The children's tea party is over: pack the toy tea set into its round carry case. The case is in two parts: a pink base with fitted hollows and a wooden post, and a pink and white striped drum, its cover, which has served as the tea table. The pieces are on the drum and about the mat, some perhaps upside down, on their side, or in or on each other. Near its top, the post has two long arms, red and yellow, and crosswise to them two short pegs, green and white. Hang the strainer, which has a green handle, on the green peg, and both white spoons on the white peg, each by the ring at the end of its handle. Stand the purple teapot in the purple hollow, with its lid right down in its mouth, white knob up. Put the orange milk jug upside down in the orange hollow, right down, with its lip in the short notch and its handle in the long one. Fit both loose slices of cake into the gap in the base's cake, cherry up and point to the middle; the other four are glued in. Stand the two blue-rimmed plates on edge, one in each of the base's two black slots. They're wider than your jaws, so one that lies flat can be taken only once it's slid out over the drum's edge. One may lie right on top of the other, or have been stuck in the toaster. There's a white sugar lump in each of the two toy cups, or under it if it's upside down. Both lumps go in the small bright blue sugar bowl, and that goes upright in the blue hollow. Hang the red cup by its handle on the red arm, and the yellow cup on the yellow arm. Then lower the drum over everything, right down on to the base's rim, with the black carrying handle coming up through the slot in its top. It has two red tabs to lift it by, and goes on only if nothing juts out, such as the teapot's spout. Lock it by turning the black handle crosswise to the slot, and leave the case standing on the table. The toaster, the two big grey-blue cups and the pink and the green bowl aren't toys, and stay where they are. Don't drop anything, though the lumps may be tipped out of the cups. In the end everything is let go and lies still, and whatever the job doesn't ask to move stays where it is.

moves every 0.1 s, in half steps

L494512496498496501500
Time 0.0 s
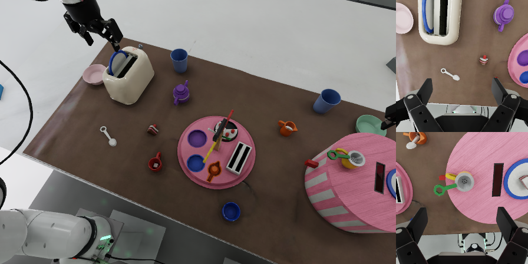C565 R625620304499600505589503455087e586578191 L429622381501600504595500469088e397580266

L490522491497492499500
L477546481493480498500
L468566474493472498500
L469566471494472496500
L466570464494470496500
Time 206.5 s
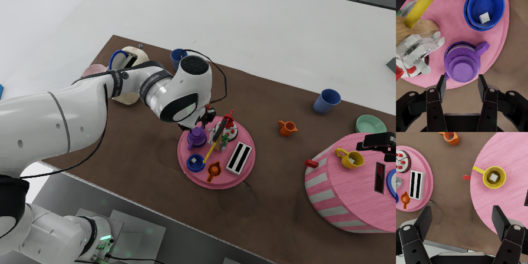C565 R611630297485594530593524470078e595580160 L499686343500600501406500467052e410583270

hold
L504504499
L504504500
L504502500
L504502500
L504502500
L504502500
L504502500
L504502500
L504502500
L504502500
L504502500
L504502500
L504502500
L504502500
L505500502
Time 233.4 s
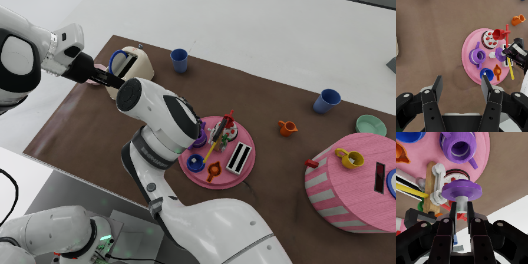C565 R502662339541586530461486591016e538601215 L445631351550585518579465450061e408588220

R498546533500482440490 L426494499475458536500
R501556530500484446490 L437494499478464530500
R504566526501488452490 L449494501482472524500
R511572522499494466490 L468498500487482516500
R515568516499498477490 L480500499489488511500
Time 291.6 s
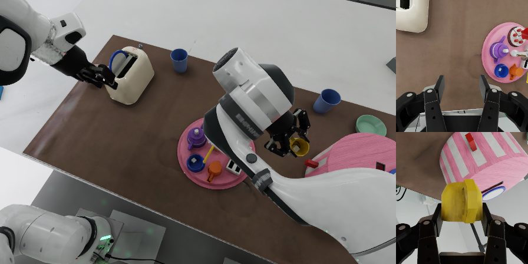C565 R574643304566569471567464565050e574588219 L434630352530594515592476471056e384584226

R423510513522512500490
R413510515524514501490
R430510513520512501490
R426508514520512501490
R422510514522512500490
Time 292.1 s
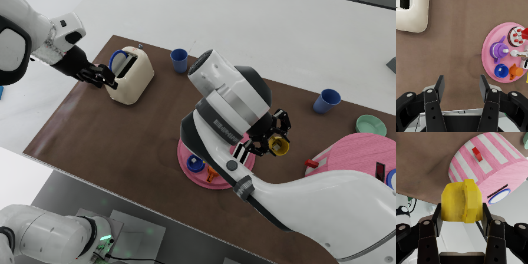C565 R560643305564573477570457557050e570590220 L434630352530594515592476471056e384584226

R412510516523514499490
R428510513517512500490
R424510515520512501490
R421510518522512500490
R413508519524514501490
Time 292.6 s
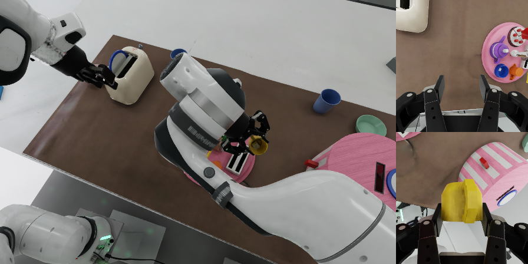C565 R545644306563576483572451548050e565592222 L434630352530594515592476471056e384584226

R429506517519512499490
R427506518521512498490
R425508521523512498490
R415508525527512498490
R434506524522510496490
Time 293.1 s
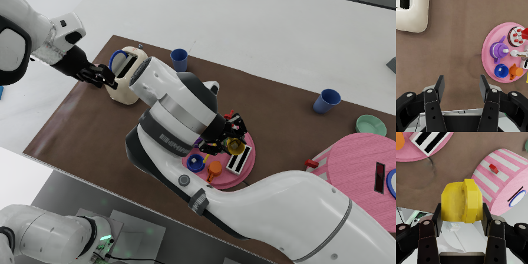C565 R529644306561578489575447538050e559596225 L434630352530594515592476471056e384584226

R432512525524510495490
R429518528526512496490
R426524529528512495490
R424538530531514496490
R424550532533514496490
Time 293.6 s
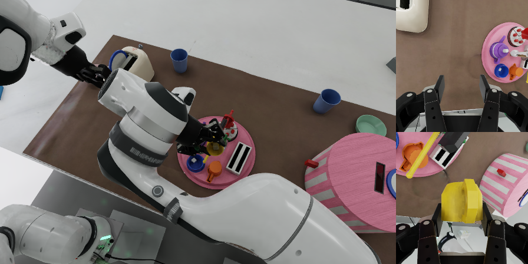C565 R515648307561579495577442527050e552601227 L434630352530594515592476471056e384584226

R430554534533512496490
R437566538533512496490
R444572537533512498490
R448578538533512498490
R466558533527508498490
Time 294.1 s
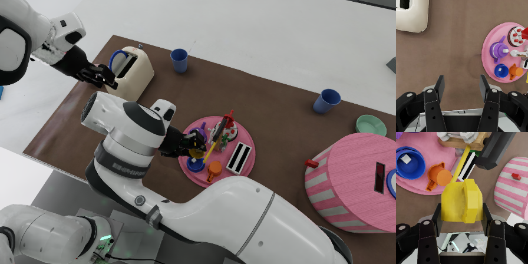C565 R502660309561579503578439512050e545606229 L434630352530594515592476471056e384584226

R469562531528506495490
R469568530530506495490
R464578529533508496490
R473566524528506493490
R476570527528506493490
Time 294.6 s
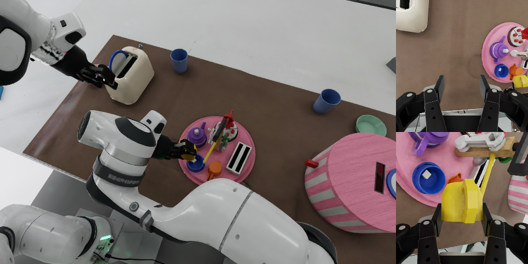C565 R495672311562578509578438501050e542610230 L434630352530594515592476471056e384584226

R479576530530506495490
R484572530529506497490
R508564531522502496490
R530550531517500495490
R542536531514500497490
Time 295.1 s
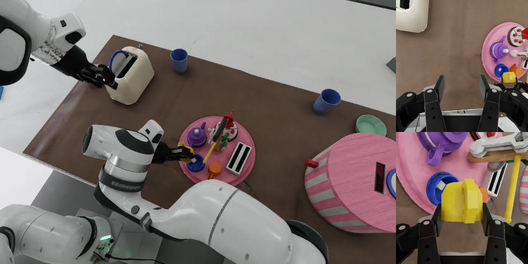C565 R493684314563576514578437492050e540613231 L434630352530594515592476471056e384584226

R546528529512500497490
R544520524512498497490
R540512519512498497490
R536506516512498497490
R533504513512498497490
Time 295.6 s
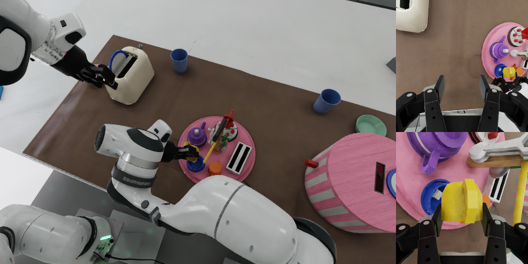C565 R498688316563577514578438491050e543612233 L434630352530594515592476471056e384584226

R533504513512496497490
R534506515511496496490
R531506514511498496490
R527504513511498496490
R521502511512498497490
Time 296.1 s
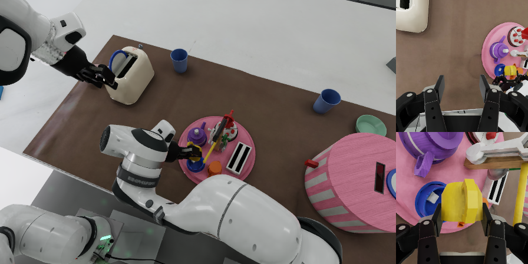C565 R500689317563576514577437491050e544611233 L434630352530594515592476471056e384584226

R518500512510496498490
R517498510510496498490
R517496510510496498490
R517496510510496498490
R517498506507498497490
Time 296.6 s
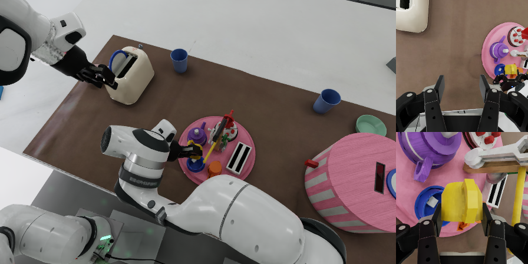C565 R501689318563576517578438490050e545610232 L434630352530594515592476471056e384584226

R515502500
R507506497
R501508497
R497506499
hold
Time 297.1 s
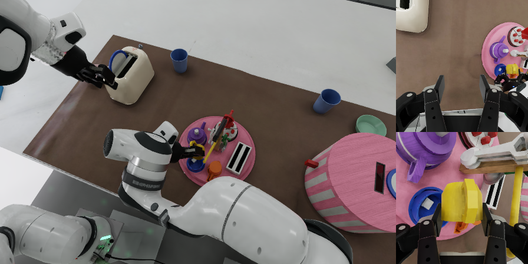C565 R503689318564575518577437490050e546608231 L434630352530594515592476471056e384584226

hold
R497500503
R497500503
R497500503
R496500501
R496500501
R496500501
R496500501
R496500501
R496500501
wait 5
R500504500504500499490
R500504500510500498490
R499506503524500495490
R501510502535500491490
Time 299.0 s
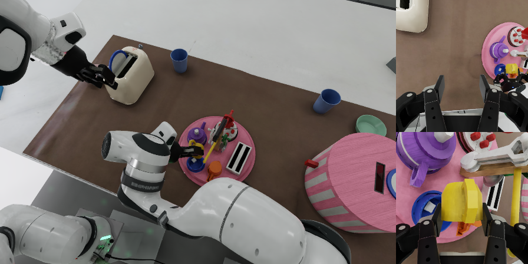C565 R502689319565573523576437485050e545609231 L434630352530594515592476471056e384584226

R504514499545498489490
R509514494551498487490
R513512490552498486490
R517504489552498486490
R518500486552496486490
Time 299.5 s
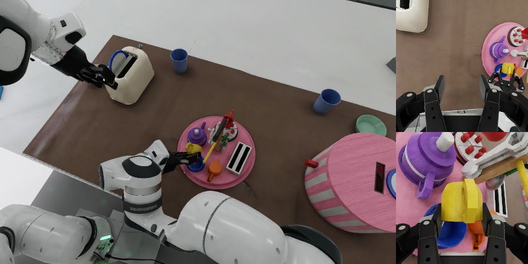C565 R500693320571556543570438465050e541609228 L434630352530594515592476471056e384584226

R518498484552496484490
R519498482552496484490
R521498481554498483490
R519500482553500481490
R517504483553500481490
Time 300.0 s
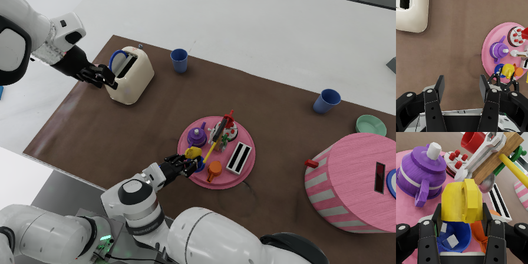C565 R500694319575532559565447446050e536610225 L434630352530594515592476471056e384584226

R514506486544500485490
R513508489536500488490
R514502492522500491490
R513496495513500495490
R514492497506500498490
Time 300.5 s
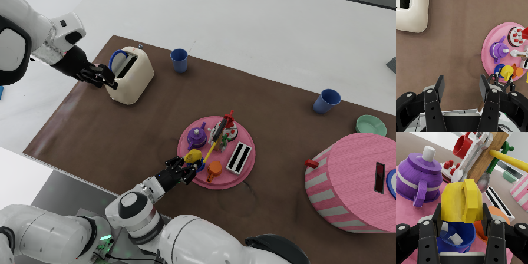C565 R500696317576516563562454437050e531615224 L434630352530594515592476471056e384584226

R512492497
R512492497
R512492497
R512492497
R509494496
R509496496
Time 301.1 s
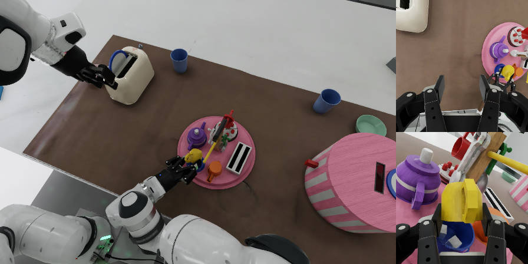C565 R501695317576515563562454436050e531615224 L434630352530594515592476471056e384584226

R507496497
R507496497
R506498498
hold
hold
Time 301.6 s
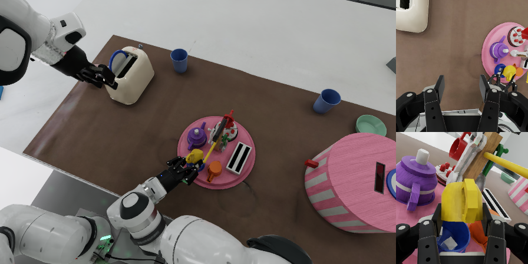C565 R502694317576514563562454436050e531614224 L434630352530594515592476471056e384584226

R498504501
R496504501
R496504501
R496504501
R496504501
hold
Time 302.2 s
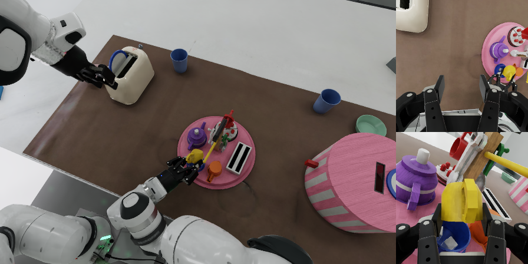C565 R502694317576515563562454436050e532613224 L434630352530594515592476471056e384584226

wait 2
R497482499
R497462497498498501490
R493450483486488501490
R490446469474478504490
R491448456461470505490
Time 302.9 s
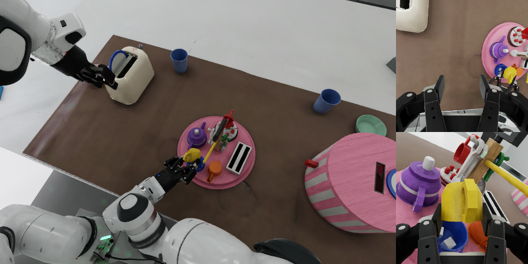C565 R499690316571521567567452444050e535608221 L434630352530594515592476471056e384584226

R498448445457468504490
R505452436455468505490
R508458432453468506490
R506462433453468506490
R504462434453468506490
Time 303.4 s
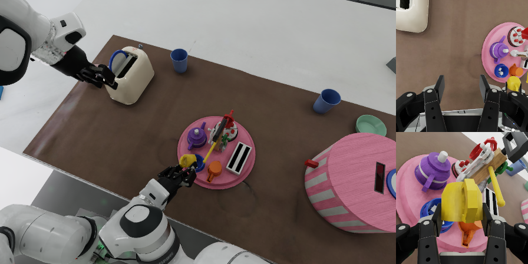C565 R495681307553543573579444475050e549591210 L434630352530594515592476471056e384584226

R505464436455468505490
R503464437455468505490
R507468441457466506490
R510472444457464506490
R518478448460462507490
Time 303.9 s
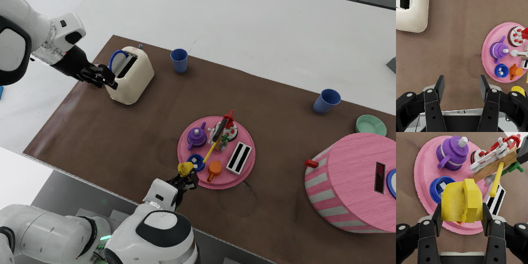C565 R494677297534564568583445510050e562582195 L434630352530594515592476471056e384584226

R525484449462462508490
R533490453465460509490
R540494454468460511490
R546498458471458514490
R549502461472456515490
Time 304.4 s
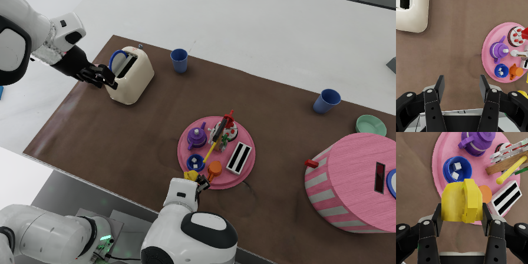C565 R500678290513580558578456544050e572578182 L434630352530594515592476471056e384584226

R546504465474456515490
R542504464474454517490
R519506471477454518490
R499508475477452518490
R473510485479452519490
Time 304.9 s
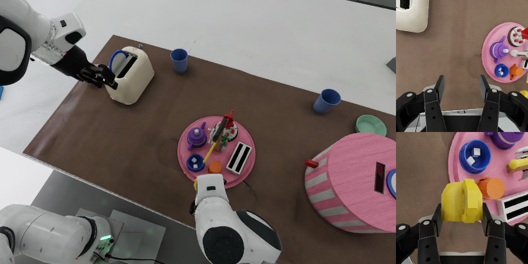C565 R507682286490589545564472571050e580577175 L434630352530594515592476471056e384584226

R453514495480452521490
R455514518484458519490
R463518538487464516490
R482518559492478512490
R491512570496488506490
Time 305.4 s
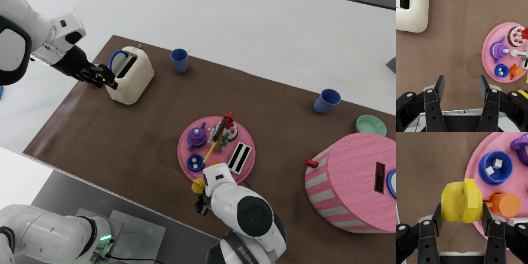C565 R506685287473591532548484586050e583577181 L434630352530594515592476471056e384584226

R493504569499494503490
R488500563
R485498553
R484498547
R483496543
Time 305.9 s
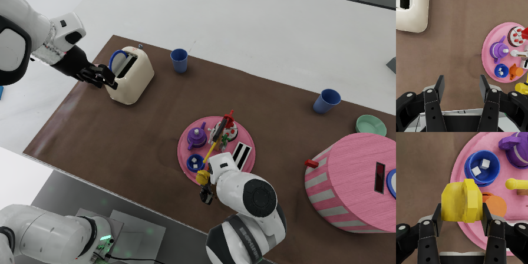C565 R509686294473591532547484587050e581577185 L434630352530594515592476471056e384584226

R484496541
R484496541
R484496541
R483498539
R479498534
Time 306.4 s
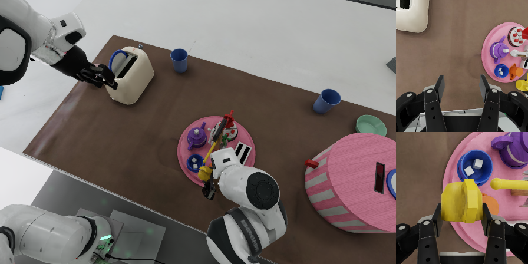C565 R510687298473591532547484587050e580577187 L434630352530594515592476471056e384584226

R477496528
R475496525
R475494523
R476494520
R476494520
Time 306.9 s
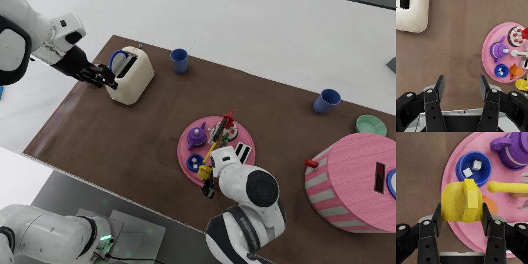C565 R510686299472590532547484587050e579578188 L434630352530594515592476471056e384584226

R479496519
R486500514
R493502509
hold
hold
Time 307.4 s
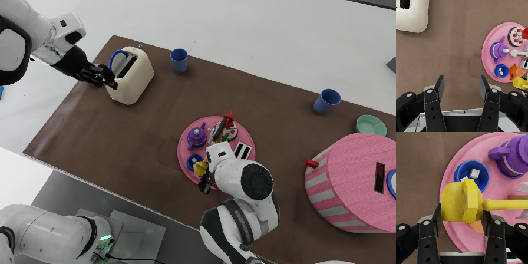C565 R507687302471590532547484587050e577578191 L434630352530594515592476471056e384584226

R504496494
R504496494
R504496494
R502496495
R502496495
R502496495
R502496495
R502496495
R502496495
R502498495
R502500495
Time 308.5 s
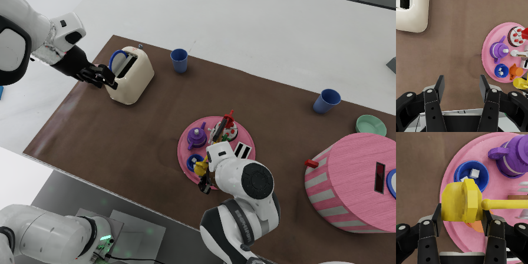C565 R507686302471590531547485587050e577578190 L434630352530594515592476471056e384584226

R502502495
R502504495
R503504497
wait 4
R500496504
R500496506
R501496508
R501498508
R502498510
R503498512
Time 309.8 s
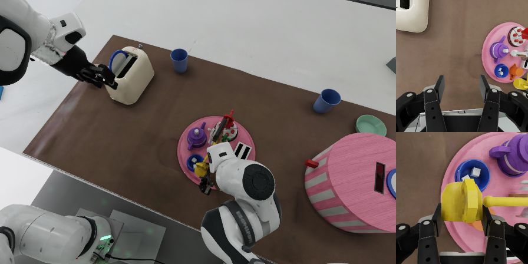C565 R507686301471591531546485587050e577578190 L434630352530594515593476471056e384584226

R503500512
R503500514
R503500514
R502500516
R502500516
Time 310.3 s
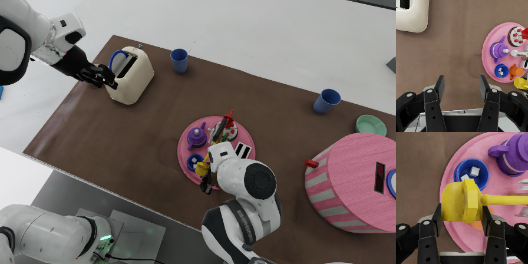C565 R508686301471590531546485587050e577578190 L434630352530594515593476471056e384584226

R502500516
R503500518
R501500519
R503500525
R505502528
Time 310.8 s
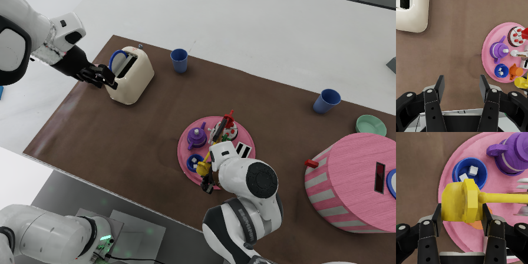C565 R509686302471590531546485587050e578578190 L434630352530594515593476471056e384584226

R506502532
R506502536
R504504537
R503504540
R503508540
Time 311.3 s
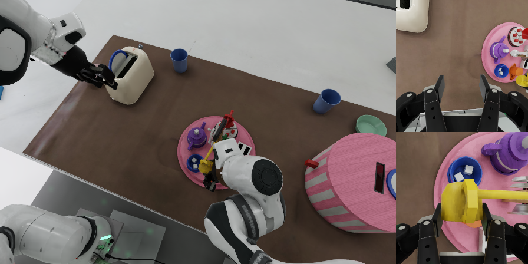C565 R511685304470590531546485587050e578578190 L434630352530594515593476471056e384584226

R504510543
R507512545
R507514545
R507518545
R504520543
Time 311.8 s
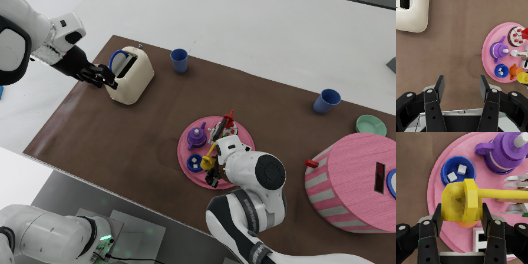C565 R513686307469590532546485587050e577578192 L434630352530594515593476471056e384584226

R500520539
R499520537
R498516533
R495514530
R494512528
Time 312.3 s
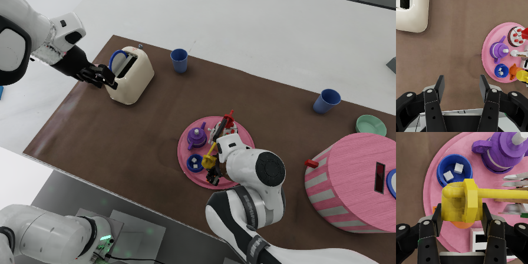C565 R514687308470590532546485587050e576579193 L434630352530594515593476471056e384584226

R496510527
R496510527
R496510527
R494510524
R496510517
R497506510
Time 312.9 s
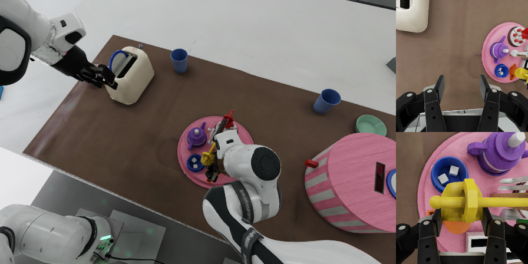C565 R513688312471590532547484587050e573579195 L434630352530594515593476471056e384584226

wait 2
R500500494
R500500494
R500500494
R500500494
R500500494
R500500494
R500500496
R500500496
R500500496
R500500496
R500500496
R500500496
R500500496
R500500496
R500500496499500503514
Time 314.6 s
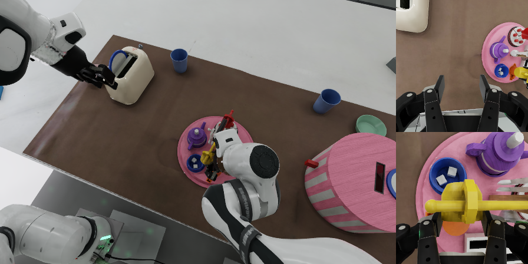C565 R513688312471590531547485587050e573580196 L434630352530594515593476471056e384584226

R500500496499500503514
R502500495500500500514
R500498496500500500509
R500494500
R498492501
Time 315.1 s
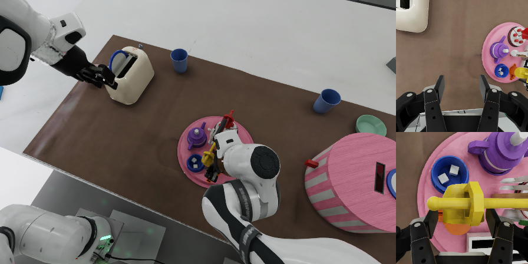C565 R513689311471591531547486587064e573580196 L434630352530594515593476471056e384584226

R499492503
R501494502
hold
hold
hold
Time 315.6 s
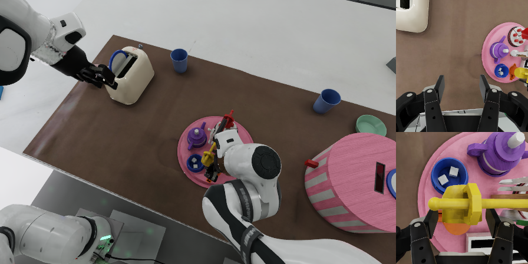C565 R513688312470590531547485587064e573579195 L434630352530594515593476471056e384584227

R505492496 L495504515
R508482493 L492506529501502502500
R516466487 L484512558502504506500
R525452482500504500500 L478518586501506508500
R531446479 L476522604502508510500
R548446481496514501500 L477522617500508511500
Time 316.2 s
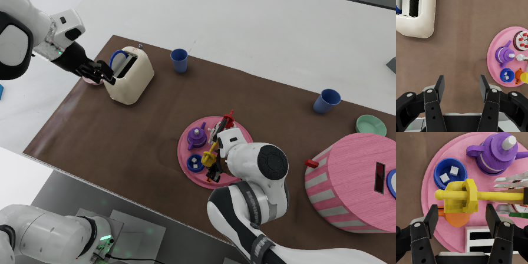C565 R515681310470590531547485587064e578578191 L431632359528595517593478470056e385582231

R564450481495520504500 L476520625499508513500
R573456484493526505500 L475518628499510513500
R559468487495520504500 L479514605498508512500
R561470487495524504500 L477514606500508511477
R566470487493526505500 L473514607500508511477
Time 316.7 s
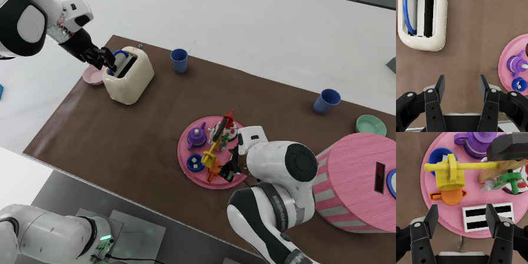C565 R526674307471590532558490581064e585577184 L428635375523596516593483467047e389579246

R575466488491530504500 L470514615501508513478
R563472490493524503500 L472514599500508511494
R564468492495526504500 L472518603500508511500
R565466491495528504500 L468520609500508511500
R573464488493532505500 L465520617501508513500
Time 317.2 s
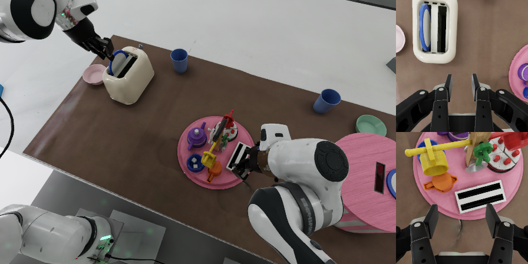C565 R537668306472591532571497570064e590577177 L424637389518597517593489465033e392579259

R560470489494526502500 L467518601500508511500
R560468489495526504500 L468520605500508511500
R565468490495528504500 L465522608498508512500
R572466491493532505500 L462524616498508512500
R559472492494526502500 L466522599497508510500
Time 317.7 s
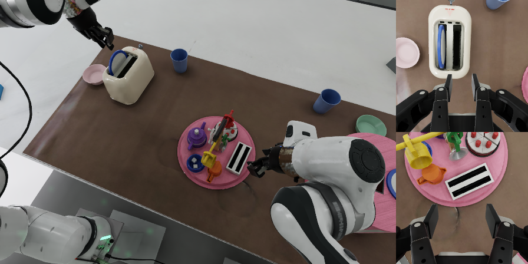C565 R549662304474591533582502558064e593578170 L420639404514597518592494462033e395582272

R565466491493528503500 L466532599497508510500
R572462491493532505500 L466540599495508510500
R574460492493532505500 L466540595495508510500
R581454494493536505500 L471558580495506509500
R586450494491538506500 L478576565496504506500
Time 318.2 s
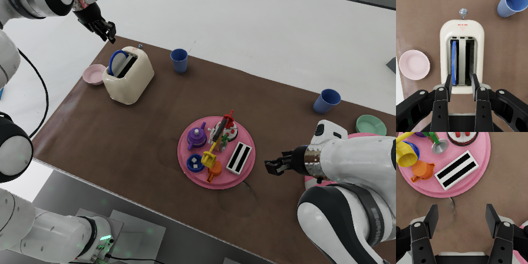C565 R561656301476591533590509542064e595579164 L418645416510598518592498460033e398586285

R581450498491536504500 L482580548495504504500
R584448499491536504500 L483572539
R586448500491536504500 L485564532
R582452502493536503500 L484556526
R587450502491536504500 L484542519
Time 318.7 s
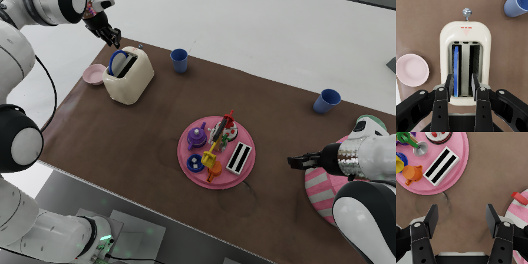C565 R576649299478592532597515521064e595580159 L418654420509598517592499460033e399588290

R591450501491538506500 L483532517
R589450502491536506500 L484524515
R591448501491536506500 L484522515
R592448498491538504500 L484522515
R588448500491536504500 L484522515
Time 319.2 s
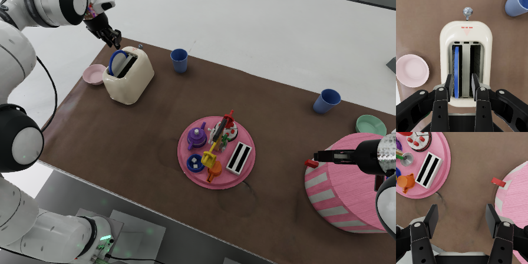C565 R591641297480593532598521500064e594580157 L418656421509598517591499460033e399589290

R586450500491536504500 L484520515
R581456503491532504500 L490516513
R573462506493530503500 L497508510
R564468509492526501500 L504498505
R554474511494522500500 L506492504
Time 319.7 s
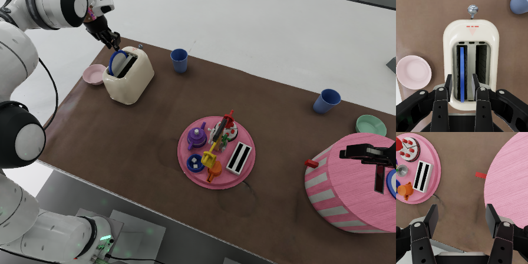C565 R602634295481593532595525483064e593581156 L416659422508598516591499459033e399590292

R540484514495516498500 L505492502
R537488518495514498500 L503496501
R535490518493512498500
R537488518493514498500
R538488519493514498500
